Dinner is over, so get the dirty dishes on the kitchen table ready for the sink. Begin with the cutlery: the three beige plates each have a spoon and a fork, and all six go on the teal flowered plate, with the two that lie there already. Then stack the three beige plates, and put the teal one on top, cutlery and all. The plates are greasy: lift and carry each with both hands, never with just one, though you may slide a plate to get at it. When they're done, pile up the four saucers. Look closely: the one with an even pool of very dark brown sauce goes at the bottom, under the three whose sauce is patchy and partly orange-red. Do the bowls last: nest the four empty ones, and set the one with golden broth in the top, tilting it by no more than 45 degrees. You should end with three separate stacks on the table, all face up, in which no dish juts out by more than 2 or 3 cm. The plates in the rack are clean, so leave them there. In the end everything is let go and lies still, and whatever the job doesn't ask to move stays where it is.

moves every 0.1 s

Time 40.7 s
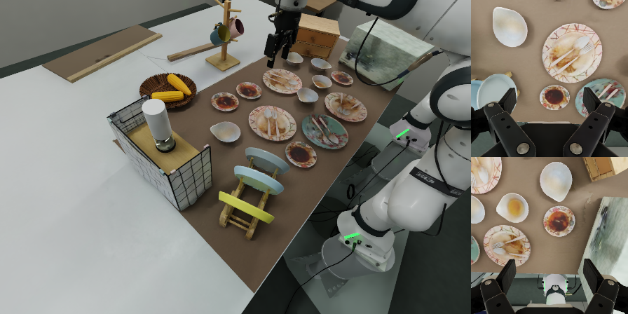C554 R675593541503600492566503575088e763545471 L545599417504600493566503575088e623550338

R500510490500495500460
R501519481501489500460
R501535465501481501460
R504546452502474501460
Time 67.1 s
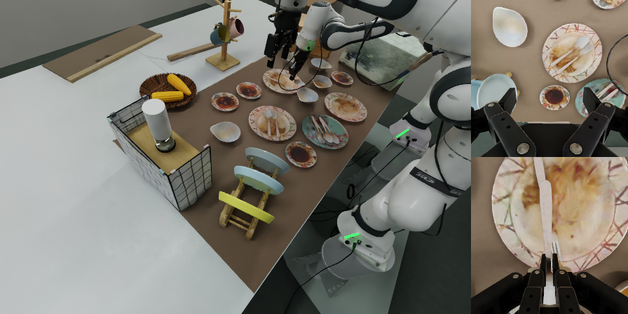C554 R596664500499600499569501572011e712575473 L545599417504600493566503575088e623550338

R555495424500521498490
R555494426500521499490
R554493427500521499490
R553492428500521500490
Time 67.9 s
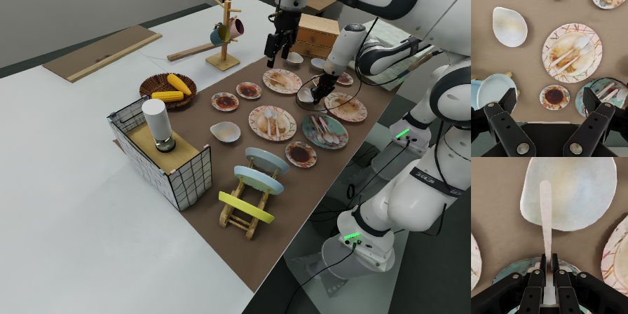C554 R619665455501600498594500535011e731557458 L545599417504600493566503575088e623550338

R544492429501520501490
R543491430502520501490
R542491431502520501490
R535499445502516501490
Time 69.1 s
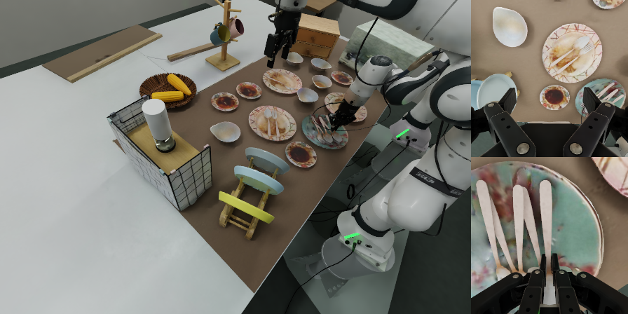C554 R637675424500600498600500505011e738553451 L545599417504600493566503575088e623550338

R496495500
R497495500
R497496499
R498496499
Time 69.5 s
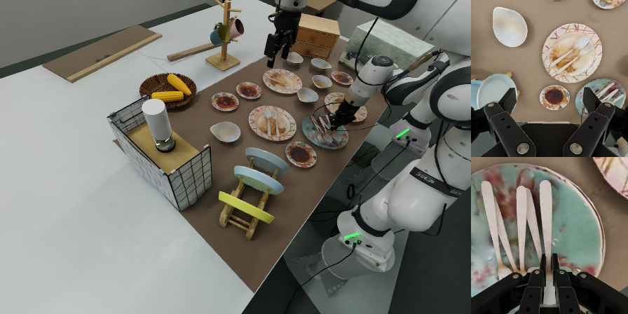C554 R636675424499600499600501506011e738553451 L545599417504600493566503575088e623550338

R499497500
R500498500
hold
hold
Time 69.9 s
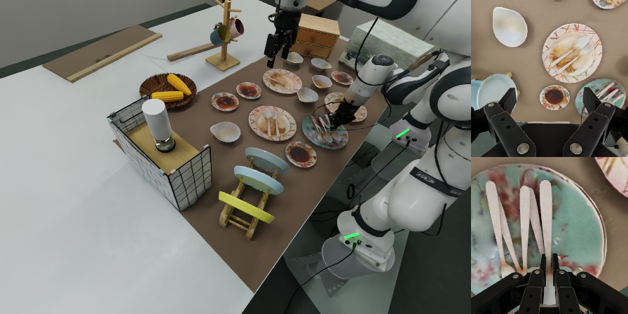C554 R636674424499600499600501506011e738553451 L545599417504600493566503575088e623550338

hold
hold
hold
hold
hold
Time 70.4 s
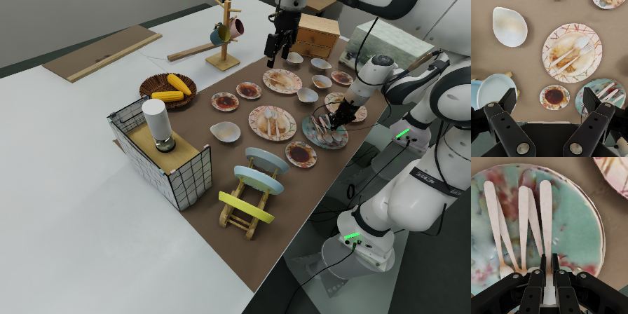C554 R636674424500600499600501506011e738553451 L545599417504600493566503575088e623550338

hold
R500499500500500500514
R500499500500500500511
R500500500500500500511
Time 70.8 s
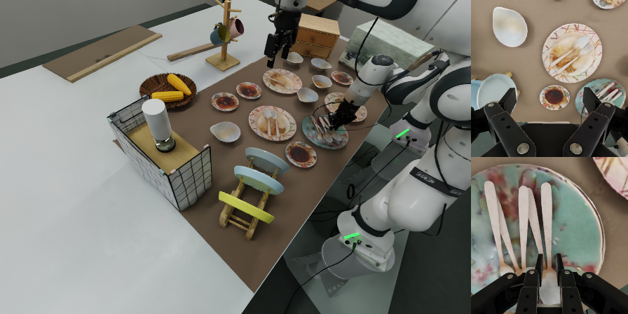C554 R636674424500600499600500506021e738553451 L545599417504600493566503575088e623550338

hold
R500488500
R500475500
R499463501500498500500
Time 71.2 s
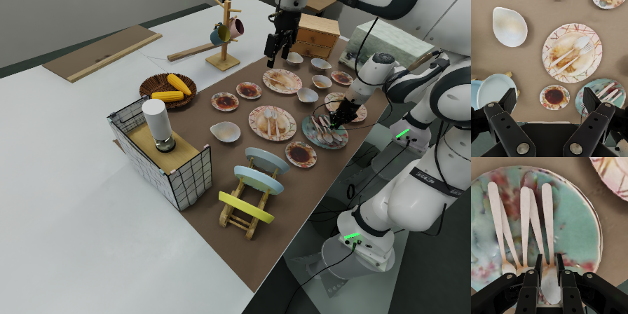C554 R636671424500600499600500506022e739552451 L545599417504600493566503575088e623550338

R499456503500496500500
R493467514499481500509
R488482525498467500509
R482496534497456499508
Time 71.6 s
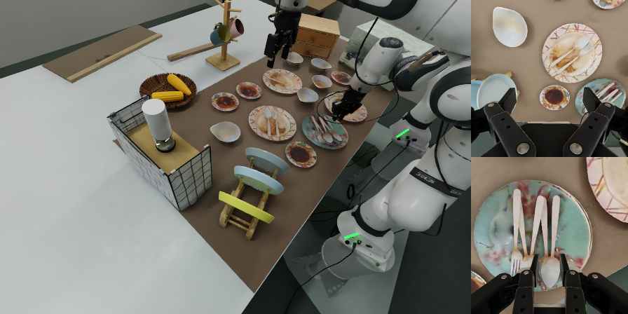C554 R634660428500600499597500525031e743551453 L545599417504600493566503575088e623550338

R479504537496451498500
R476507535495448497500
R474508532494447496500
R472509529494447495500
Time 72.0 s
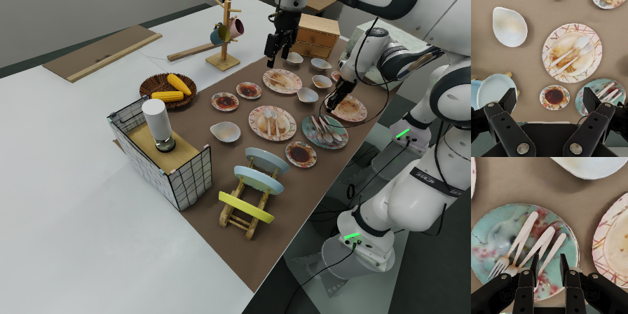C554 R629660442503600499572499569031e739552457 L545599417504600493566503575088e623550338

R471509529494447495500
R470509528495446495500
R469509529495446496500
R469508531497446496500
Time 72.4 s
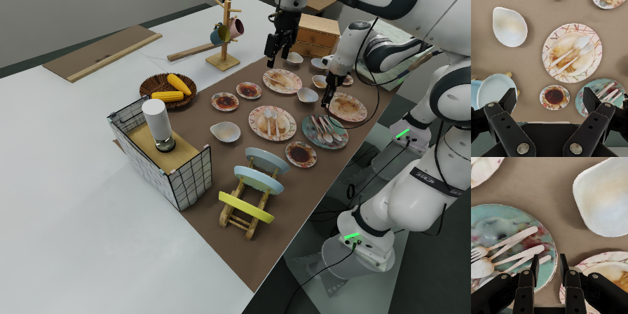C554 R624660451509600498534499594031e732556460 L545599417504600493566503575088e623550338

R469508533498446496500
R469509534499446495500
R468509534499446495500
R467510535500446496500
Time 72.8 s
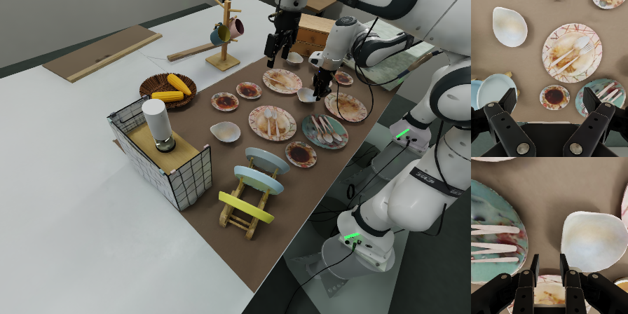C554 R616660463513599505475499597031e724561463 L545599417504600493566503575088e623550338

R467510535500445496500
R468510535500445496500
R468509534501445496500
R468509534501446497500
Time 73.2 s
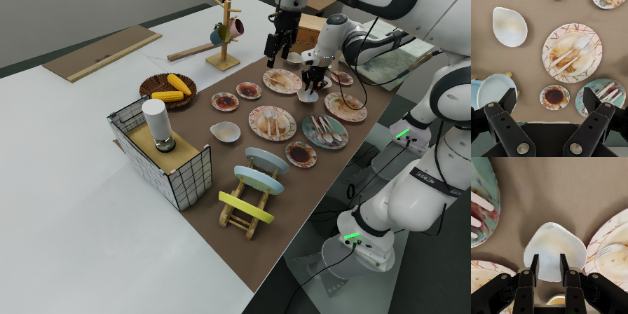C554 R609661475512598514428499570031e719566467 L545599417504600493566503575088e623550338

R468509534502446497500
R469510534502446497500
R468510534502445498500
R466511533501445500500
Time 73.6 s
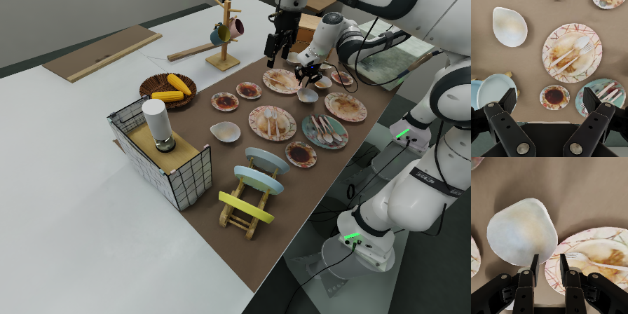C554 R603661487507597523403502524031e716569470 L545599417504600493566503575088e623550338

R466511533501445501500
R466511533501445501500
R467511532502444501500
R469512531502444502500
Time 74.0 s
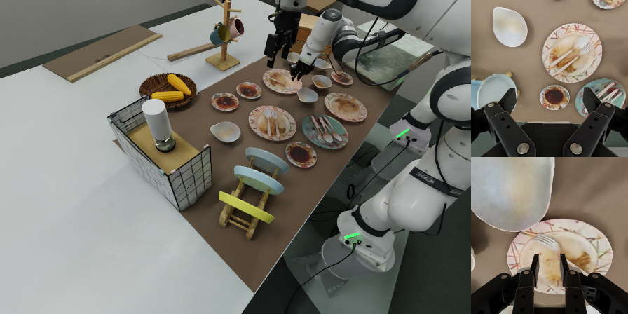C554 R595661498495597525404502471031e716570476 L545599417504600493566503575088e623550338

R470512530502444503500
R472515529502445503500
R473516529501446503500
R478527520501458503500
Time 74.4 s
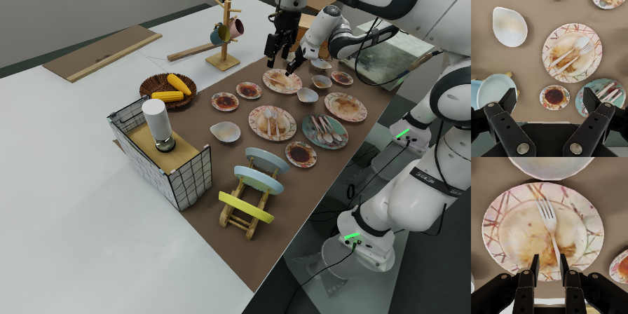C554 R589662510481596521431502428031e717572483 L545599417504600493566503575088e623550338

R481537511500470503500
R485534500500482503500
R488527492499489502500
R491517490499493502500
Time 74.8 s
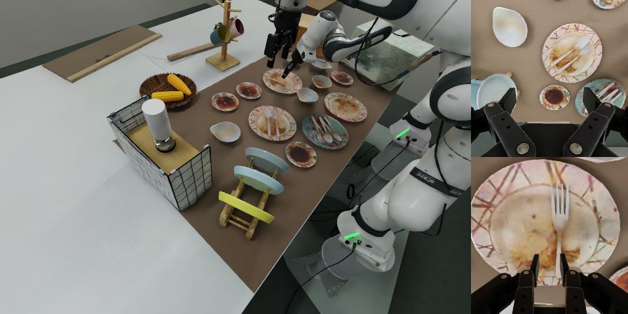C554 R586669513477596518444502417031e716576488 L545599417504600493566503575088e623550338

R492509491499495502500
R493506493499496502500
R493507494499496502500
R495507495499497502500
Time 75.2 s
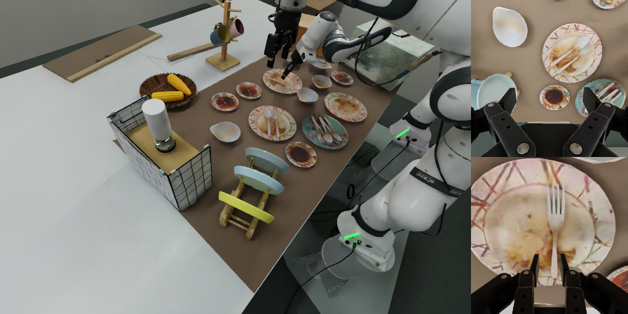C554 R585669512476596517446501416031e715576488 L545599417504600493566503575088e623550338

R497507496
R499506497
R501503498
hold
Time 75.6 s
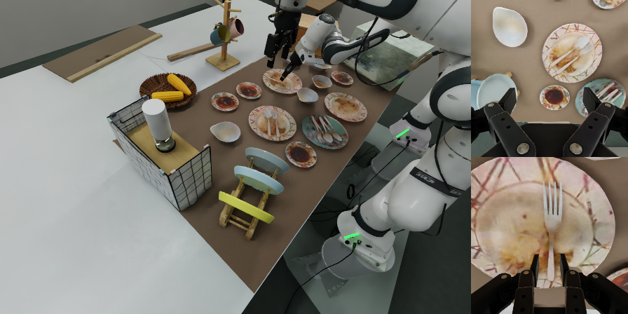C554 R584671511475595516447500415031e715577488 L545599417504600493566503575088e623550338

R502499499
R502499500
R502499500
R502499500
R502499500
R502498500
R502498500
R502498500
R502498500
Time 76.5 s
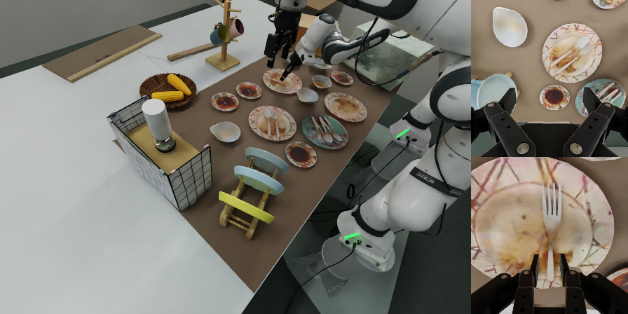C554 R584671511475595516447500415031e715577488 L545599417504600493566503575088e623550338

R502499500
hold
hold
hold
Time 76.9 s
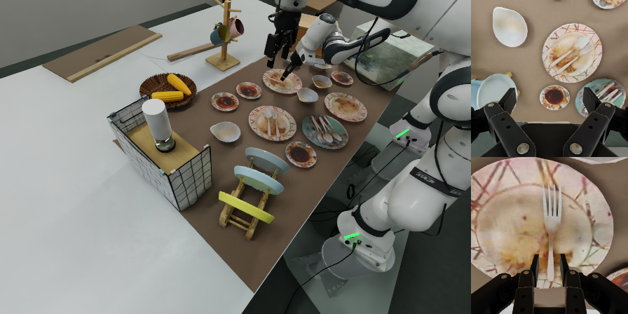C554 R585671511475595516447500415031e715577488 L545599417504600493566503575088e623550338

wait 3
R499511500
R499523500
R498526500
R496526500
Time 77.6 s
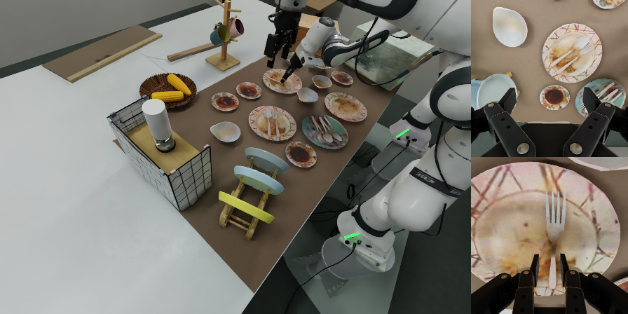C554 R586675511475596515447500415031e715577489 L545599417504600493566503575088e623550338

R494519500
R493512500
R493506499502500500470
R493504499502500500470
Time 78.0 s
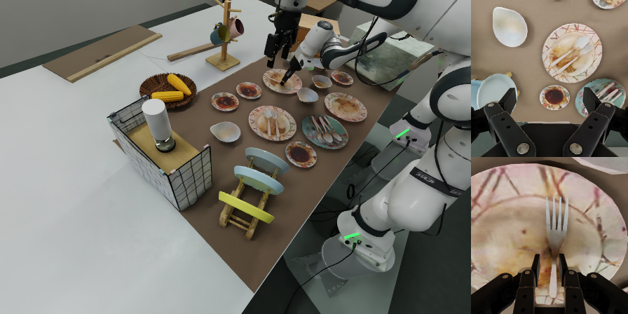C554 R586678511475596515448500415021e714578489 L545599417504600493566503575088e623550338

R493503500502501501472
R493503501501501501488
R494502502501501501490
R495502502500501500490
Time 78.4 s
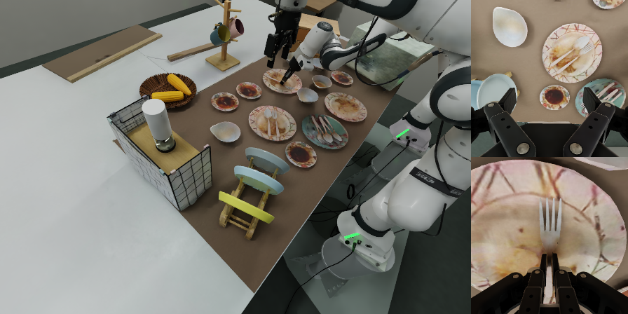C554 R585678511475595516447500415011e714579489 L545599417504600493566503575088e623550338

R497488501500501500490
R499473501
R505456490500503499490
R513443478500506498490
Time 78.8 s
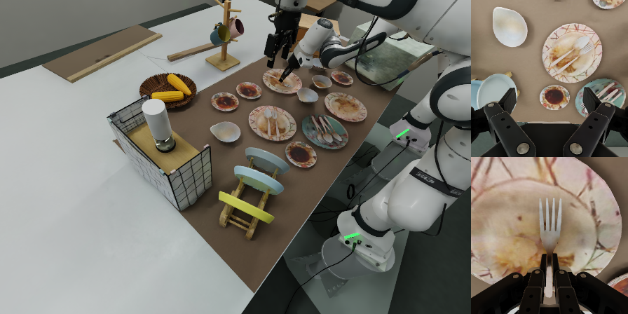C554 R583673511473595517446500416011e714578488 L545599417504600493566503575088e623550338

R526451455499513498490
R537465436499518497490
R547481424499521497490
R554492422499522496490
